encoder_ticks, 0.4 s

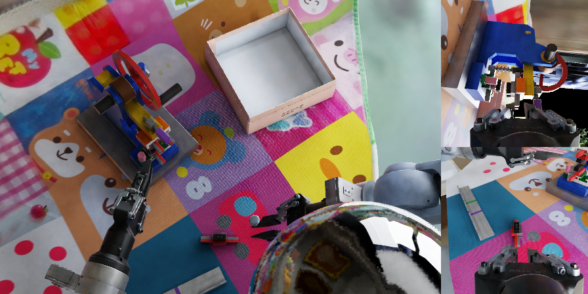R joints -7 13 -76 128 48 -10 1, 267 -79 41, 29 67 -69, 90 -44 -5, 17. L joints 42 -29 42 -110 -141 -12 31, 429 58 124, 75 -66 -4, 8 4 100, 17. Camera 33 93 1113, 35 -15 -92, -40 -92 0
1963,2192,1188,3504,2593,1936,2062,17,2528,1714,2523,799,445,1908,2398,17

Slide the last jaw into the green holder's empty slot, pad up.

1949,2201,1173,3518,2549,1919,2103,16,2528,1714,2523,799,445,1908,2398,16
